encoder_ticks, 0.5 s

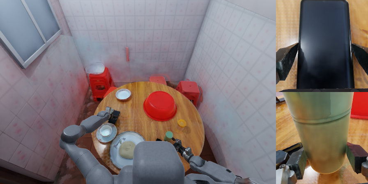R joints -77 11 -5 115 53 19 6, 415 -201 62, 75 56 -35, 60 -80 0, 60. L joints -32 -42 95 -74 -106 22 -7, 665 342 20, 54 -12 -83, -23 -97 0, 80. Camera -75 57 1192, 69 2 -72, 3 -100 0
1167,2169,1996,3357,2653,2268,2112,60,1687,1575,3134,1206,841,2300,1974,80

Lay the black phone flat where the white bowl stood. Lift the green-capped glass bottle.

1274,2284,2033,3328,2623,2113,1990,19,1686,1535,3107,1165,798,2290,1894,39
